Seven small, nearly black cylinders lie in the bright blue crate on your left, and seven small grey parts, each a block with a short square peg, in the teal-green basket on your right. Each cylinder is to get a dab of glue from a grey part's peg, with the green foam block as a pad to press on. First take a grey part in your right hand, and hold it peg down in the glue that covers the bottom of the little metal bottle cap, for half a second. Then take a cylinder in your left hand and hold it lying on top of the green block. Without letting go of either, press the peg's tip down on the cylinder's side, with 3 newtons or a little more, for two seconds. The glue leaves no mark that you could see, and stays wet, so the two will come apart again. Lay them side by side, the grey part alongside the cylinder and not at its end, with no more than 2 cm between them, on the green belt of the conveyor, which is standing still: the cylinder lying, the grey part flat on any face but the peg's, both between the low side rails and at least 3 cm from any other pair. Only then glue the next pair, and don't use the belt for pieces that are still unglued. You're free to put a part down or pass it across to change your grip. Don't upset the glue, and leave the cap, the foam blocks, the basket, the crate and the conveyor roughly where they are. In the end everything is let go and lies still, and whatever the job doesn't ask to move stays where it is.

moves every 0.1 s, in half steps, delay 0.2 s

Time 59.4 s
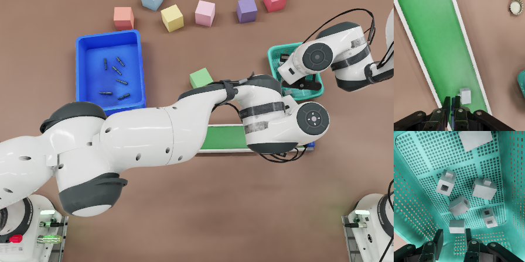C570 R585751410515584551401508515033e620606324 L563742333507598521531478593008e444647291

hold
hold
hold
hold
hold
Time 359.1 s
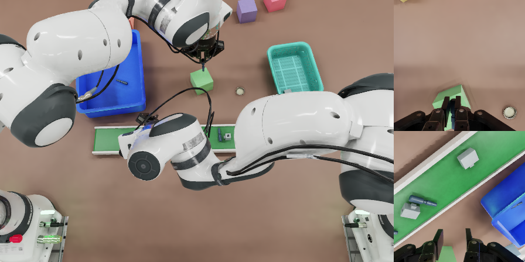C570 R471737347499581558422463550033e571618291 L501733398499600504600501502009e421624315

R708486533458602558500
R704484533460604554500 L490500492500508500491
R698484533460606552500 L482502482500514500491
R692484533462608548500 L458506456500536500491
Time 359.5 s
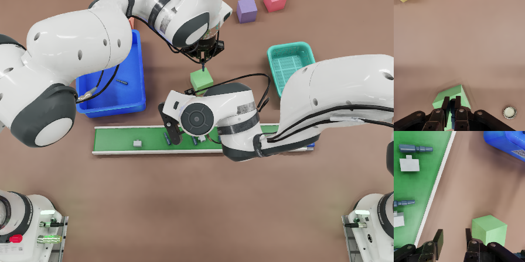C570 R500737358499590543470459586033e586605295 L501733398499600504600501502009e421624315

R688482535462610544500 L436510432500554498491
R684480537464610538500 L412512404500574498491
R682478541464612534500 L392510382498586498491
R678480543466612530500 L376508366498598498491
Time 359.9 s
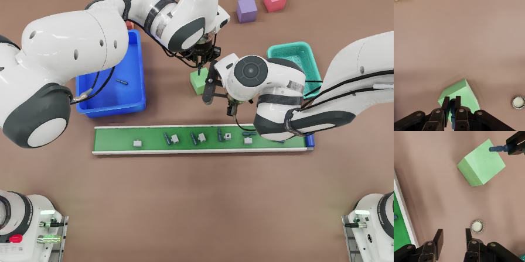C570 R529738367499597525530476592033e599598298 L498735393499600503599501487009e419620313

R676482545466610526500 L365506358500604498491
R664500541466600520500 L357506353500612498491
R650514537468592518500 L353508349502614498491
R608538524478568514500 L355508349502616498491
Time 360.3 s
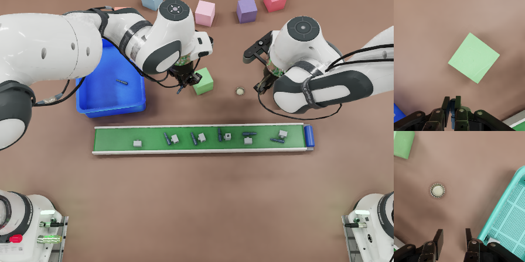C570 R556738376496600508580498560033e609595300 L483738375500600500583500444009e409608307

R572558516484548510500 L359508353504614498491
R534568504490526506500 L372506370506604498491
R510570500496512504500 L386506388506594498491
R498556504 L414506420508572498491
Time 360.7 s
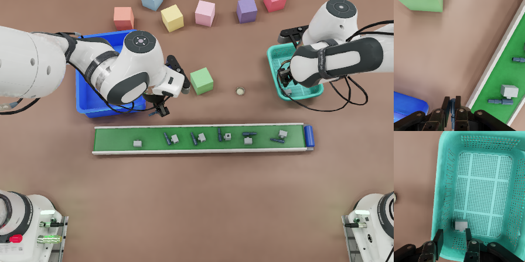C570 R575743380492600498596508526033e613596304 L463742353499600497540497409009e396598299

R492542506 L436508446508554496491
R492524510502498506500 L464504474508534496491
R494512512502498506500 L480502490508522496491
R494504514504498506500 L492498500506514496491
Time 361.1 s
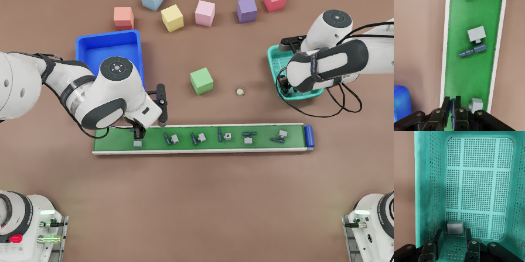C570 R576752378493600496597508522033e609599309 L451745340498600497508497400009e390593293

R496500514504498506500 L496494504506512496491
R496500512504498506500 L498492506506510496491
R496500510504498506500 L498492506506510496491
R496500510504498506500 L498492506506510496491
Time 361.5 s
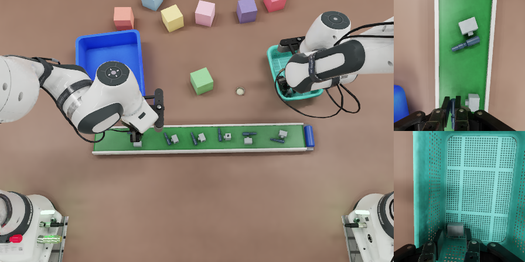C570 R576753379493600496597508522033e609600310 L450746339498600497505497400009e389593292

R498500508 L498492506506510496491
R500502504 L496492504506506496491
L494494502504504498491
L494494500
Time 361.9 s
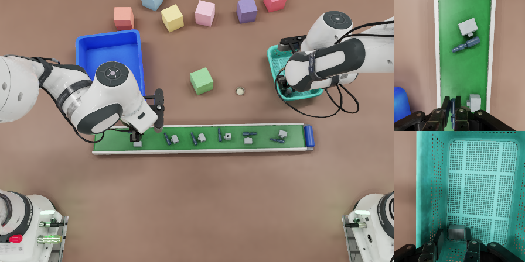C570 R575753380491600498597510523033e609600311 L450745339499600499502499400009e389593292

L498496498
hold
hold
hold
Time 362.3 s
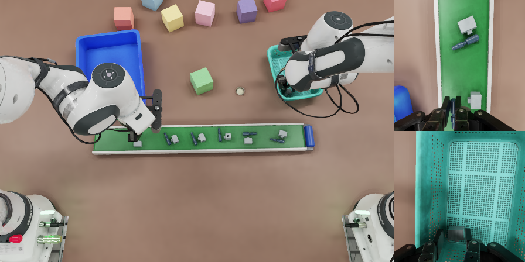C570 R575753380490600498597510523033e609600311 L449745339500600500500500400009e388592291

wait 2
R502492500 L506502500
R502486500 L510504498
R502470500 L522506494
R504454500 L532508492
R516424506500500494518 L536514492
R530398508500500490518 L538520494
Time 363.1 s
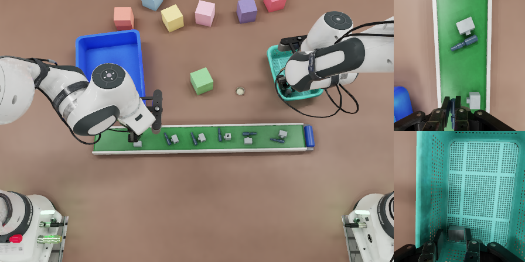C570 R575753380490600498597510523033e610600310 L450744339500600500500500400009e388592291

R542382510502502486517 L532530496
R546374508502504484506 L528540498
R540394502502504484500 L524544500
R534418498502504486500 L522546500
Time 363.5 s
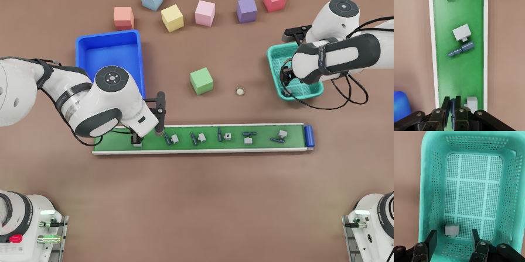C570 R579740384494600499597506525051e614596305 L452745338500600501499501400009e389593291

R524448496502504490500 L520540502
R518470494500504490500 L518536502
R514482492500504492500 L518530502
R514486490500504492500 L518526504
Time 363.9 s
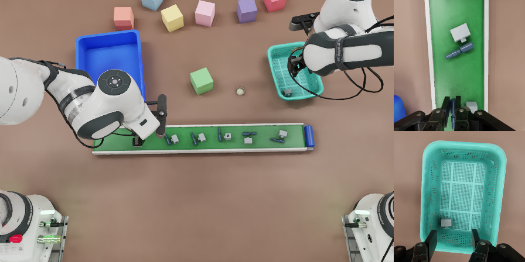C570 R582732385497600500597503524051e618592299 L452748337500600501499501400009e391594293

R512484492500504492500 L516522504498496502514
R512484492500504492500 L516520504498496502507
R510484492500504494500 L516520504498496502507
R506484496 L516520504
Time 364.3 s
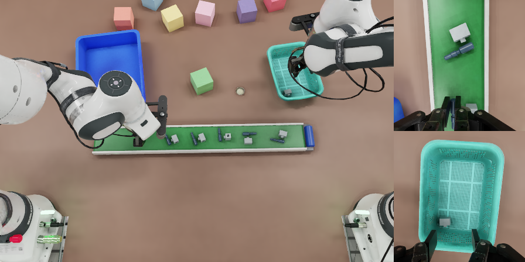C570 R583732384499600500597501524051e619592298 L453749337500600501499501400018e392594294

R504488498 L514518504
R502494498 L510516502
L504508502
R500504498
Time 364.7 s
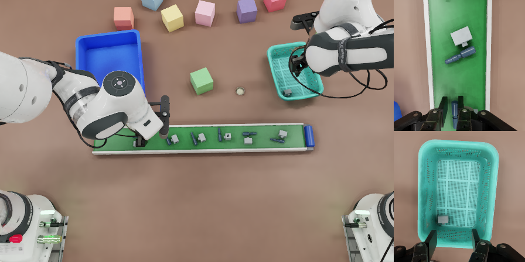C570 R583729384500600500597500523051e619592297 L454751338500600500500500400016e394595296

R500506498
R500506498 L496498498
R500504500 L496498498
L496496498
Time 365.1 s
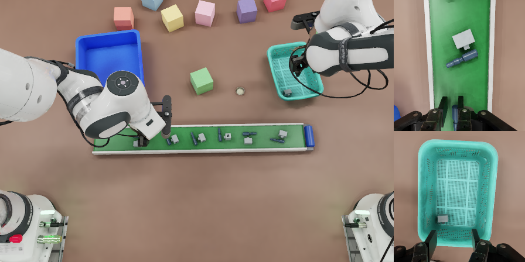C570 R583729383501600500597499522051e620591297 L455752338499600500500500400016e395596297

L496496498
L494488498
L494480496
L492462496
L492442496
L486416506500484500500
L482394516500470498500
L470398536500438498500
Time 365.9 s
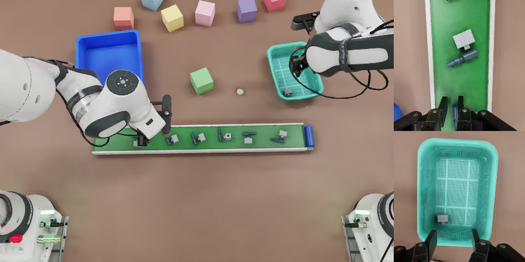C570 R583729383501600500597499522051e620591297 L455749338499600500501500400016e392595295

L460410552500412498500
L452438566498392498505
L450462574496382496505
L452480578496376496505
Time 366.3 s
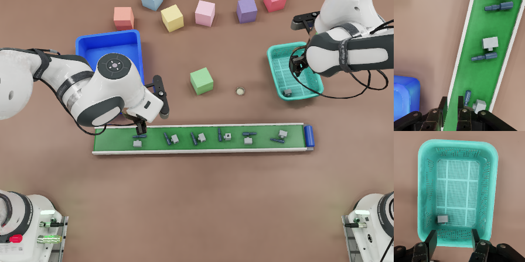C570 R583729384500600500597500522051e620591297 L452738345499600502532502405017e387592290

L456486580496374496500
L460490580496374496500
L464494582494374496500
L466500584494374496500
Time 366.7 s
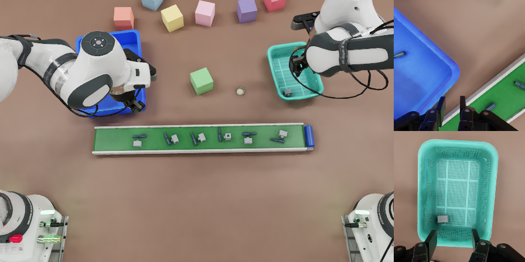C570 R583729384500600500597500522051e620591297 L442735359499600503587502450022e384591292

L466502586494374496500
L468504586494372496500
L468504584494372496500
L470504586494372494500
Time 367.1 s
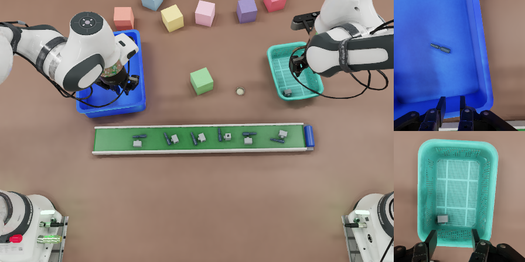C570 R583729384500600500597500522051e620592297 L436734371499600503600501505022e384592295

L470506586494374494500
L472524582494382494500
L474542576494390494500
L484568558494416494500
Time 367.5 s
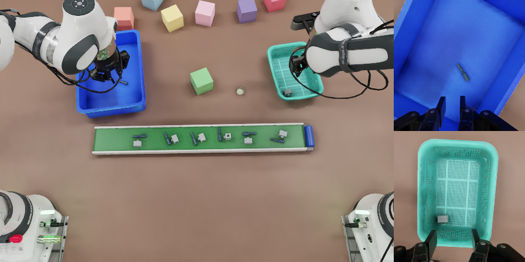C570 R583730384501600500597499522051e620592297 L428735386498600503570499571022e387595302

L492584542494438496500e534548574
L504584528496464494500e528544566
L510574516496478494500
L514554508498488492500
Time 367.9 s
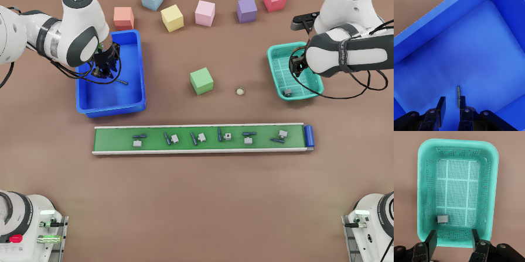C570 R583730383501600500597499523051e619592297 L424743392497600501542500591022e390599309

L516536504498494492500
L518518504498496492500
L516508504498496492500
L514502504498496492500
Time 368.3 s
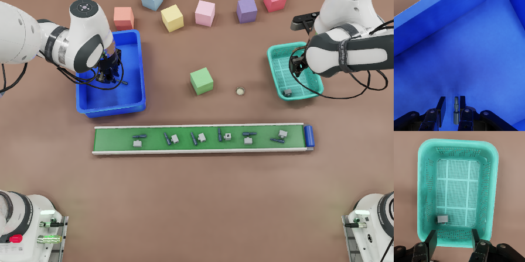C570 R583730383501600500597499523051e619592297 L424753392496600500537501593022e393604314

L514500504498496492500
L514500504498496492500
L514500504498496492500
L514502502498496492500
L510502502500498492500
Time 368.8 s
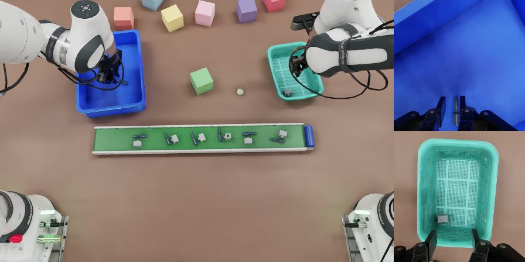C570 R583730383501600500597499523051e619592297 L424753393497600500537501593022e394604315

L506502502
hold
hold
hold
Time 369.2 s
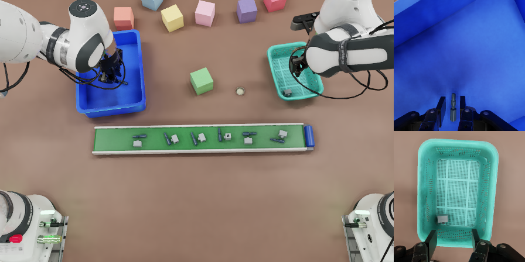C570 R583730384501600500597499523051e619592297 L425753393500600500535500594022e393604316

hold
hold
hold
hold
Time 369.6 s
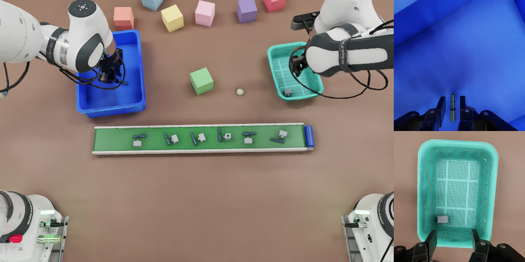C570 R583730384500600500597499522051e619592297 L426753393500600500536500593022e393605316

R494516496498500502482
R488532494498500504482
R474566490498500510483
R462596484496502516500
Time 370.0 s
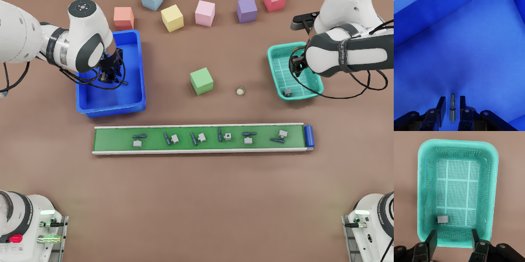C570 R583730384501600500597499523036e618592298 L426753393500600500536500593022e393605316

R462606480496502516500
R468604480496502514500
R478582484496500510500
R486560488498500508500
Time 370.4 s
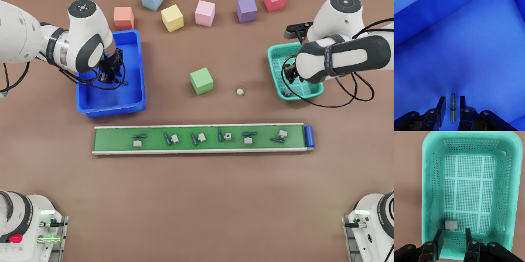C570 R577744382494600499597506522032e614596305 L425753393500600500536500593022e393605316

R494536494500500506500
R496520498
R498508500
hold
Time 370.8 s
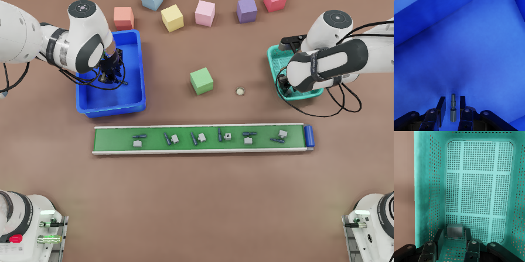C570 R576752380492600498597508522032e610599310 L425753393500600500536500593022e393605316

hold
hold
hold
hold
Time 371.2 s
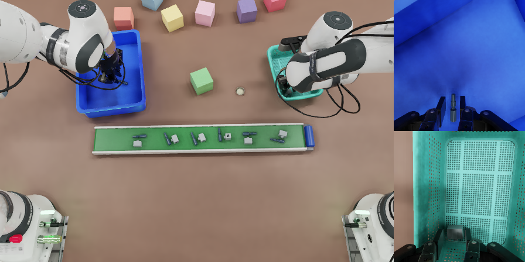C570 R576753380491600498597509522032e610600311 L425753393500600500536500593022e393605316

hold
hold
R502494496
R502488496
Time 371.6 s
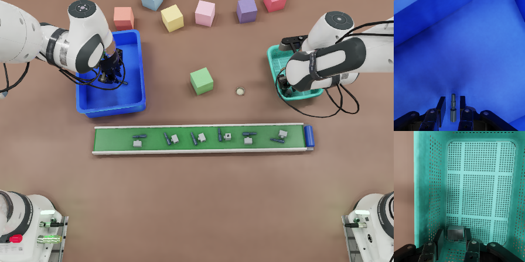C570 R575753380490599498597510522032e610600311 L425753393500600500536500593022e393605316

R502472498
R504456498
R516426504500500494518
R528400506500500490518
R542382510502502486517
R546376510502504484505
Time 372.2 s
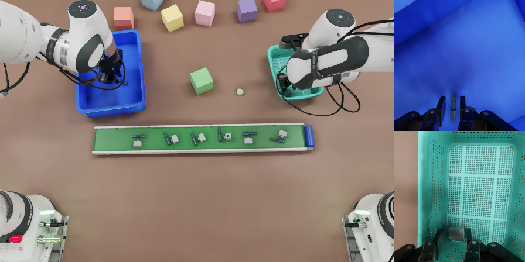C570 R576750381490600498597510523039e611598309 L426753393500600500536500593022e393605316

R540396502502504484500
R532418498502504486500
R522448492500504488500
R516470490500504490500
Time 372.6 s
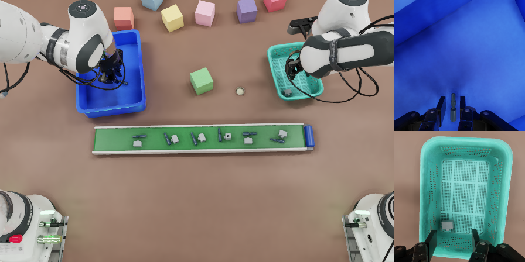C570 R581735385496600500597504523050e617594301 L426753393500600500536500593022e393605316

R512482490500504492500
R512486492500504492500
R512486492500504492500
R512486492500504492500
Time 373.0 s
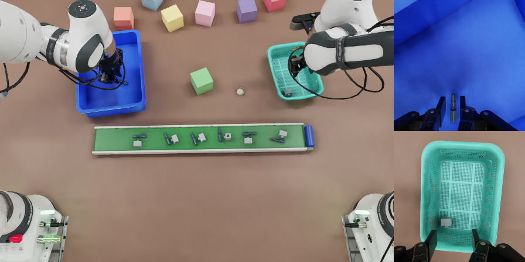C570 R582731385497600500597503523050e619592299 L426753393500600500536500593022e393605316

R510486494500504494500
R506486496
R504490498
R502494498
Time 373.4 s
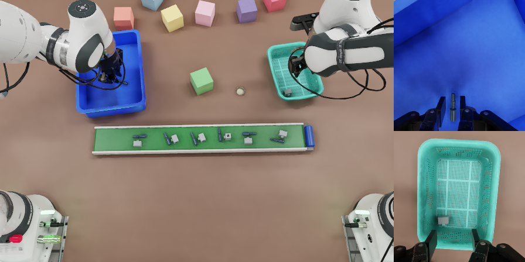C570 R583730384500600500598500522050e619592298 L426753393500600500536500593022e393604316

hold
hold
R500504498
R500504498
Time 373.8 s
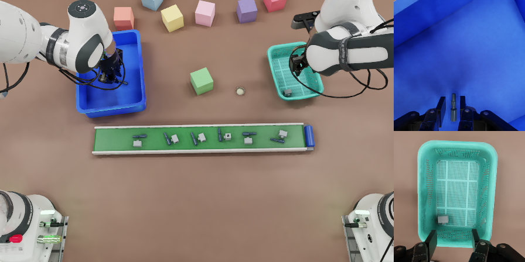C570 R583729384500600500598500521050e620592297 L425753393500600500536500593022e393604316

R500504498
R500504498
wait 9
R492518500500500504482
R486534496500500506482
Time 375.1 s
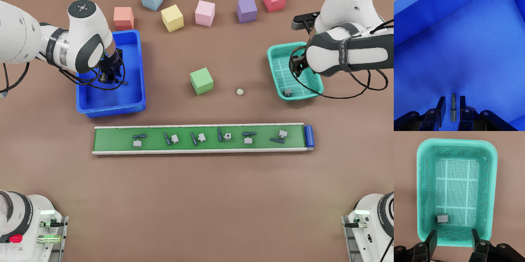C570 R584730383500600500598500521050e620592297 L425753393500600500536500593022e393604316

R474568490498500510484
R460598486496500514500
R458610488494498516500
R462610492494496514500
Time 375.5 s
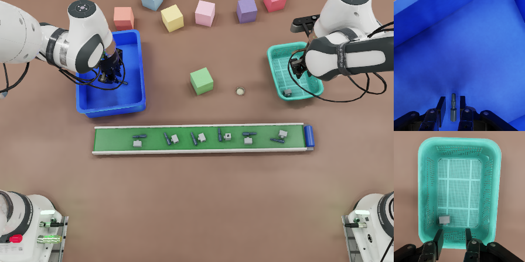C570 R582733382498600501598502521033e618592298 L425753393500600500536500593022e393604316

R474592498494496510500
R484572502496498508500
R490550508496498506500
R494536512498500506500
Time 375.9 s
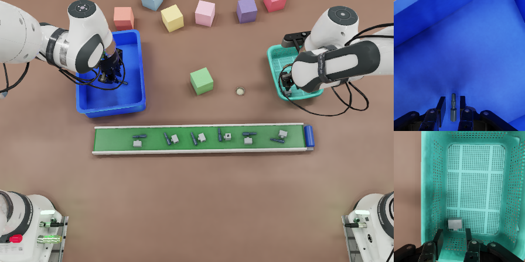C570 R577747379493600499597507521033e612596305 L425753393500600500536500593022e393604316

R494522514498500506500
R494516514
R494512514
R494512512
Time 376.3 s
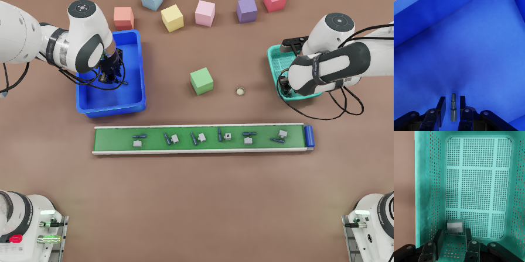C570 R576751378492600499597508521033e610598309 L425753393500600500536500593022e393604316

R494512512
R496512512
R498512510
R498508504
